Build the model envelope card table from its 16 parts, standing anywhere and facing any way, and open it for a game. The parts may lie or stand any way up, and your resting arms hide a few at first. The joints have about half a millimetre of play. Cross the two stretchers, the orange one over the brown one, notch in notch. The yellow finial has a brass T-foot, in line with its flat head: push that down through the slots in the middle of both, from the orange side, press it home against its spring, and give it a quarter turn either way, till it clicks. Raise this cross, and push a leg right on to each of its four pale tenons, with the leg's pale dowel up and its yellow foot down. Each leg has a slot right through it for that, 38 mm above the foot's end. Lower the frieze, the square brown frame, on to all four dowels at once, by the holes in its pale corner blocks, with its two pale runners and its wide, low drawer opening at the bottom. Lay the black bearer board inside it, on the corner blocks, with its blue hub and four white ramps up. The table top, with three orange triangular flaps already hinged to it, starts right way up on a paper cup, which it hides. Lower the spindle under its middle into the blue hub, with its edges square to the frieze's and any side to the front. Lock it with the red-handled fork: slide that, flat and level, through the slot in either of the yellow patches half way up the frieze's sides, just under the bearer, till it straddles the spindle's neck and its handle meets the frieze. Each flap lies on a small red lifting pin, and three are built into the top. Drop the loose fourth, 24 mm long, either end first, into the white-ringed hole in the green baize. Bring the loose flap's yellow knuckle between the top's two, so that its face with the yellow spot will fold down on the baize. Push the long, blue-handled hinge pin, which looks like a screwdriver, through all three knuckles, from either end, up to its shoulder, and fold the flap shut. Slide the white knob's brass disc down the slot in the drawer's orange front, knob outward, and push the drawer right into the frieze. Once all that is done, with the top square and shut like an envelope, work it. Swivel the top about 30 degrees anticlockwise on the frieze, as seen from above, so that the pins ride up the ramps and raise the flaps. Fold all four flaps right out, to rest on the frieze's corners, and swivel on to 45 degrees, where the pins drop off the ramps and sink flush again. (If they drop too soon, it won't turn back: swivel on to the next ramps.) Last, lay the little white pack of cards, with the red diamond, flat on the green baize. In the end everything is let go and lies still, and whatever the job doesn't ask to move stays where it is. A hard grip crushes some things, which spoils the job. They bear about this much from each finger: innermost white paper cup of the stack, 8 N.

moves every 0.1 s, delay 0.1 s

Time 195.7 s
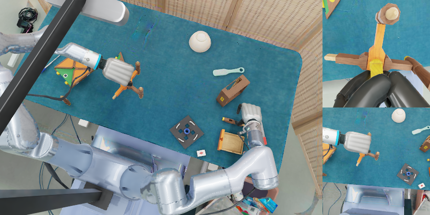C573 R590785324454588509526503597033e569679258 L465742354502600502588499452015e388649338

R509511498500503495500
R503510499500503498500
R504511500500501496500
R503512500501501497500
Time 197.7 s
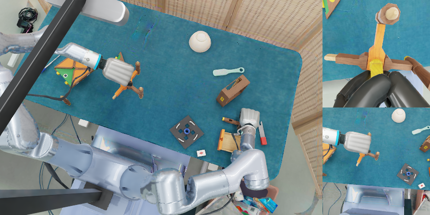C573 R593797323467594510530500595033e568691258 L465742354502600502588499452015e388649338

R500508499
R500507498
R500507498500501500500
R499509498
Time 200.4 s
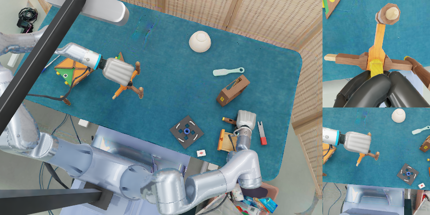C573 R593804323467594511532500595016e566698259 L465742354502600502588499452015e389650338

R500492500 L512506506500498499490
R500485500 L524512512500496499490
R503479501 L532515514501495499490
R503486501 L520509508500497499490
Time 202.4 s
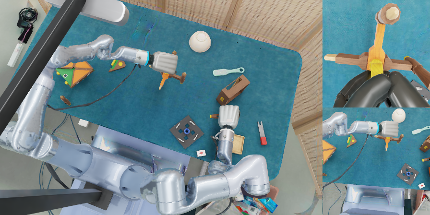C573 R572782326497597523499477597016e568693254 L510764376506600506597496476015e419678344

R471491501507490488490 L504502501
R466492501507490487490
R467492501507490487490
R466492502507490488490
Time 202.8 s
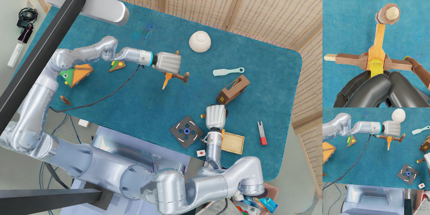C573 R560777328512593534479469593016e566700254 L511765376506600506597496476015e421681344

R467492502507490488490
R466493503507490487490
R467493503507489487490
R466494503507489487490
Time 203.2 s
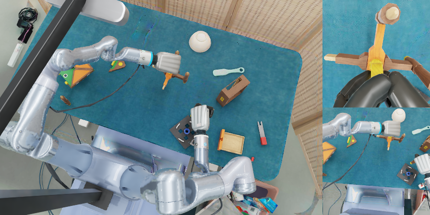C573 R546774329523586545459466585016e563708255 L511765377506600506597496476015e421681344

R468494504507489486490
R466494505507489487490
R467494506507489487490
R467494506507489487490
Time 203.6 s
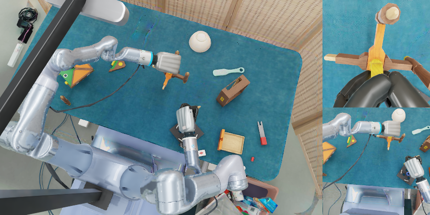C573 R533771331532575558441468574016e558714258 L511765377506600506597496476015e421681344

R467494506507489486490
R468495507507489486490
R468495508506489487490
R469495508506489486490
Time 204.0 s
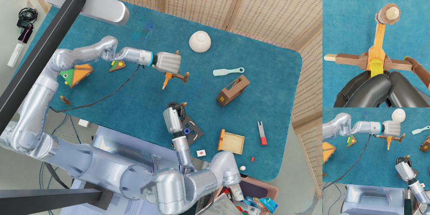C573 R520768334536562570425475561016e555717262 L511765377506600506597496476015e421681344

R469495509507489486490
R471496510507488486490
R472496512507488486490
R475496514507489485490
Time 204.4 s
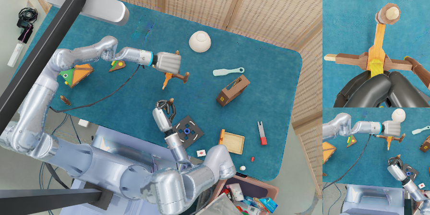C573 R508766339535547581412486546016e551718268 L511765377506600506597496476015e421681344

R478497515506490486490
R488498510504493492490
R495498512503495495490
R498498514502496495490
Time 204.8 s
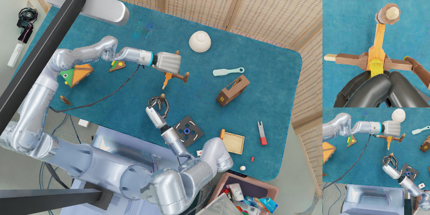C573 R502765343531538587407495536016e549717273 L511765377506600506597496476015e421681344

R499498514502497495490
R501498512502498496490
R503499510502499497490
R504499508
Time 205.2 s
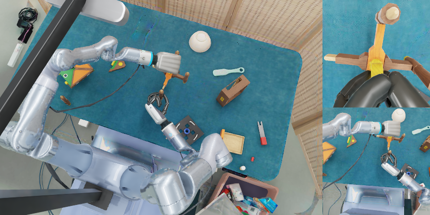C573 R501764348530534589405499532016e549716276 L511765377506600506597496476015e421681344

R504500507
R503500508
R503500508
R502500506
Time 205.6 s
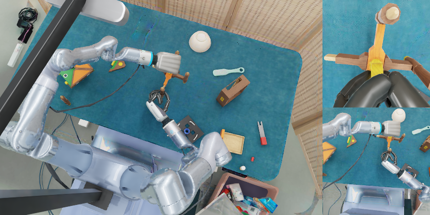C573 R502764350530534589405499532016e548716277 L511765377506600506597496476015e421681344

R502500503
hold
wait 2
R500500502501503501490
R498500504502507503490
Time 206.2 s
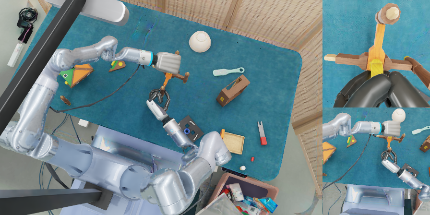C573 R503764352531533589406499534016e547716277 L511765377506600506597496476015e421681344

R497501502501505503490
hold
hold
hold
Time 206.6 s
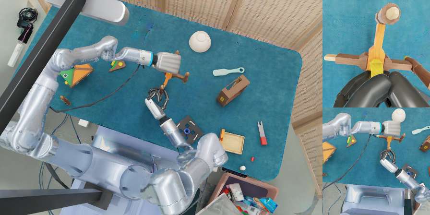C573 R502764352534533588407496538016e546718276 L511765377506600506597496476015e421681344

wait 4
R501500502
R502500503
R502500504
R501499504
R501499505
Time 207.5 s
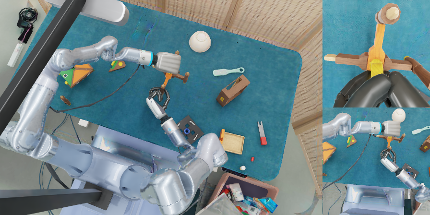C573 R503764353534533588408496538016e546718276 L511765377506600506597496476015e421681344

R501500505
R501500504
hold
hold
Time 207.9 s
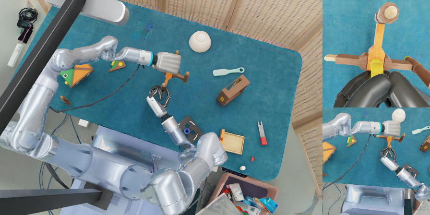C573 R503764354534533588408496538016e546718277 L511765377506600506597496476015e421681344

hold
R500500503
R502500506
R503500507
R501500505
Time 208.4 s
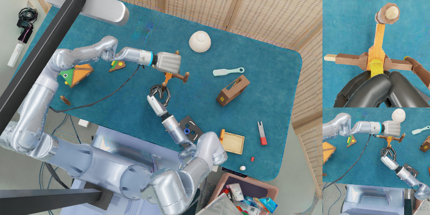C573 R504764356534533588407496538016e545718277 L511765377506600506597496476015e421681344

R501500504
R501500505
R501500504
hold
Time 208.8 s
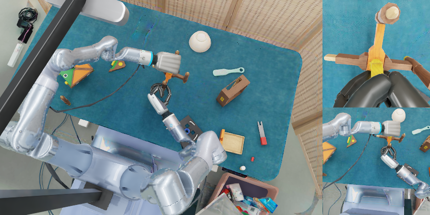C573 R504765358534533588407496537016e545718278 L511765377506600506597496476015e421681344

hold
hold
R501499501500500501522
R501499501500500501522
R501499500500500500515
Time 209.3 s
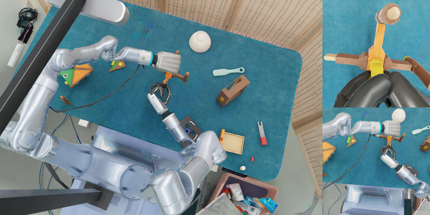C573 R504765358534533588407495538027e545718278 L511765376506600506597496475015e422681344

R499500499500500500505
hold
hold
hold
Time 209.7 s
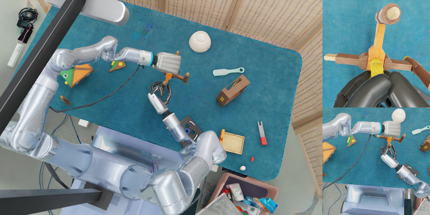C573 R504764358534533588407495538029e546717278 L511765376506600506597496476015e422681344

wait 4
R496496489
R492492478
R503490472
R515489471
R519491477
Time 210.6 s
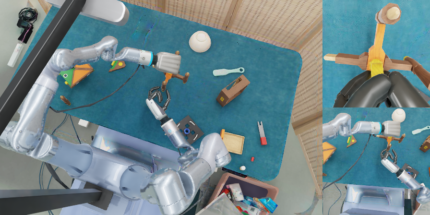C573 R505761348534533588407495538029e550715275 L511765376506600506597496476015e422681344

R522491480
R527490481
R532489481
R522493487
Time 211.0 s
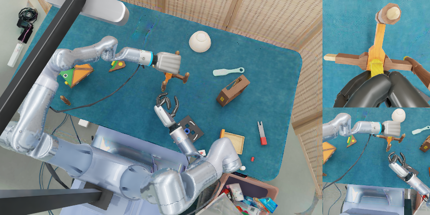C573 R514757340534534588407495537029e556710270 L511765376506600506597496476015e422681344

R523492488
R527489487
R534487485
R524491490
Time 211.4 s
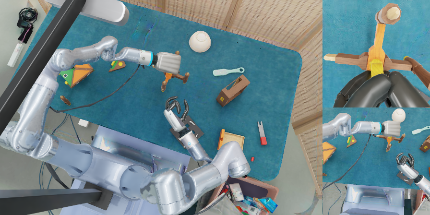C573 R524753335534534588407494538029e561705266 L511765376506600506597496476015e420681344

R524491491 L490504495499499500490
R529488490 L481508489499499499490
R535485489 L475510487498498498490
R524490492 L484506492498498498490
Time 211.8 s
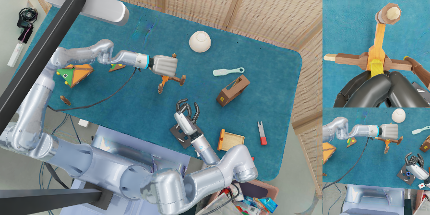C573 R535749332534534588408494538029e564700263 L505768373507600506597495476015e415681345

R524490493 L484507493497498498490
R529488493 L481509489
R536484492 L475513486
R524489494 L484507491498499499490
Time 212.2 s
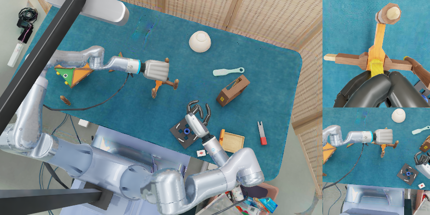C573 R545744329534534588408494538029e566696259 L497772369508600505597494476015e406683346

R524489495 L487508493498498498490
R529487495 L486511492
R536483494 L483517488498499498490
R525488495 L489511492
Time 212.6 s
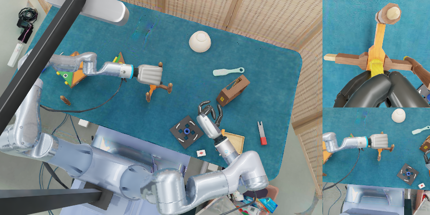C573 R556739327533535588407494537029e568693257 L491777367509599504597492478015e400687346

R522489496 L495508494
R522490497 L498507495
R523488497 L497509496
R518490497 L497507497
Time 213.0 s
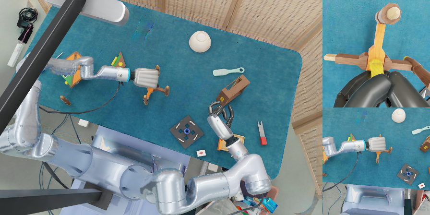C573 R564736325534535588407495538029e568692254 L489780365510599503597491479015e397690345

R514492498 L498506497
R512493499 L499504497499500499490
R510494499e501500491 L499504497
R506496499e501500491 L499505498
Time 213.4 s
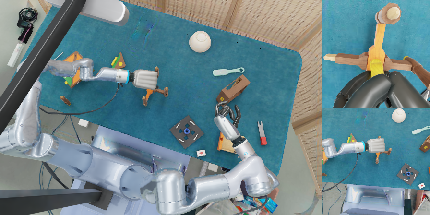C573 R568734324533534588407494537029e569692253 L488782365511599503597490479015e397692345

R504498500 L500507498
R502499501 L500507498
L500507498
L500505498
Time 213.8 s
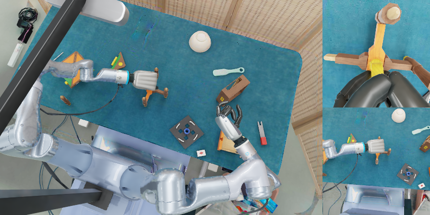C573 R569733324534534588408495538029e569692251 L488784365511599503597490479015e398694345

L501503498
L501500498
L501500498
L501500498
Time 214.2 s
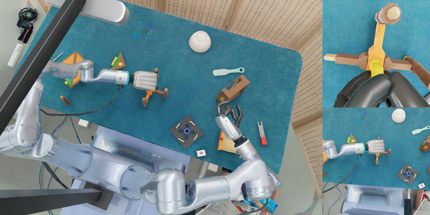C573 R569733324534533588408495538029e569692251 L488785364511599503597490479015e398696344

L501500498
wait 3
L500503499
L500506500
L499508501
L499505501499500500490
L500503500
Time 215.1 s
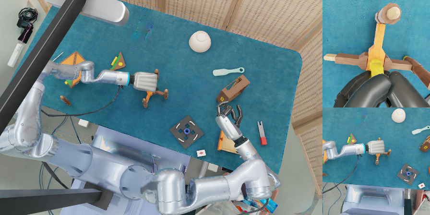C573 R569733324534533588408495538029e569692251 L488787364511599501597490479015e399697344

L500503501
L500503500500505500490
L500502501500510500490
L501500501502513500490
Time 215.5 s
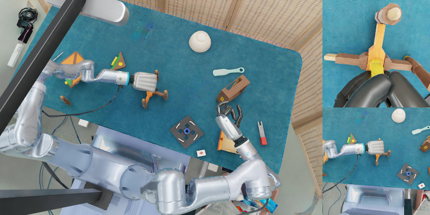C573 R569733324534533588408495538029e569692251 L488788364511599500596489473015e402698344

L501500500502513500490
L501500499501508500490
L501500499501503500490
hold
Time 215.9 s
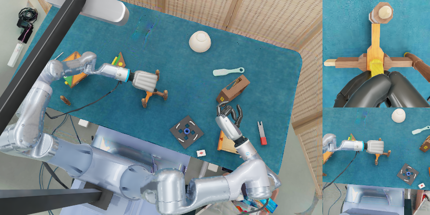C573 R569733324534533588408495538029e569692251 L488788364511599500592489462015e407699343

hold
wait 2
L500500501500500500521
L500500501500500500521
L500500501500500500516
